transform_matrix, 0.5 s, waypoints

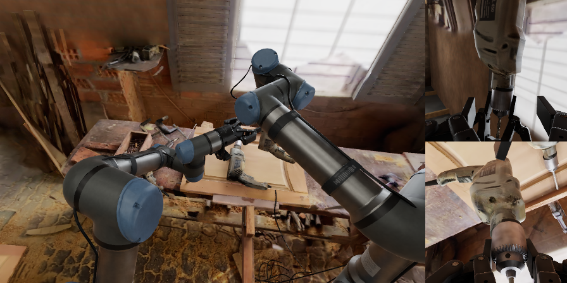R 615 -238 446, 39 -32 -86, 62 78 -1, 36. L 568 -166 414, 53 -84 -1, 84 53 -9, 67. Camera -111 2 995, 70 -1 -71, 2 -100 3
right matrix: -0.679 0.623 0.388 0.615 0.536 0.782 -0.319 -0.238 -0.502 -0.009 -0.865 0.446; gripper: 0.036
left matrix: -0.080 0.841 0.535 0.568 -0.038 0.534 -0.845 -0.166 -0.996 -0.088 -0.011 0.414; gripper: 0.067

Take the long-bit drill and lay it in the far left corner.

right matrix: -0.679 0.623 0.388 0.615 0.535 0.782 -0.319 -0.238 -0.502 -0.009 -0.865 0.446; gripper: 0.000
left matrix: -0.037 0.717 0.696 0.599 -0.088 0.691 -0.717 -0.224 -0.995 -0.088 0.037 0.414; gripper: 0.062
